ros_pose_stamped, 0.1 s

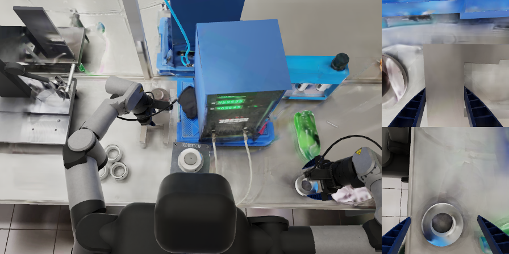R 227 -469 81, -3 39 -92, 100 6 0, 99. L 492 147 38, -2 -25 -97, -100 -1 2, 50. Camera 9 -20 1268, 34 0 -94, 2 -100 0
right_pose: {position: {x: 0.2269, y: -0.4686, z: 0.0812}, orientation: {x: -0.671, y: -0.714, z: -0.137, w: 0.148}}
right_gripper: {position: 0.0991}
left_pose: {position: {x: 0.4915, y: 0.1471, z: 0.0376}, orientation: {x: 0.706, y: -0.697, z: 0.084, w: 0.096}}
left_gripper: {position: 0.0498}

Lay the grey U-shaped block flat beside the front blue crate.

right_pose: {position: {x: 0.2244, y: -0.4855, z: 0.0731}, orientation: {x: -0.671, y: -0.720, z: -0.120, w: 0.128}}
right_gripper: {position: 0.0999}
left_pose: {position: {x: 0.4966, y: 0.1437, z: 0.0446}, orientation: {x: 0.706, y: -0.696, z: 0.092, w: 0.096}}
left_gripper: {position: 0.0349}
